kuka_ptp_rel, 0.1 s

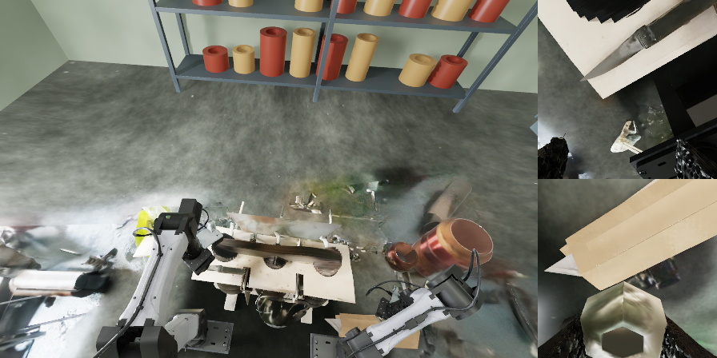R joints -57 148 57 -4 -1 -28, 152 -467 -220, -5 6 -100, -49 -87 -3, 42. L joints 6 71 61 -81 0 40, 180 253 151, -1 0 -100, -56 -83 0, 67. Camera -41 27 889, 62 4 -79, 10 -99 3

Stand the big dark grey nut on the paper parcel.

R: PTP_REL {A1 -1.24, A2 5.56, A3 4.49, A4 1.03, A5 0.03, A6 3.24}
R: GRIP(20.1)
L: GRIP(68.0)
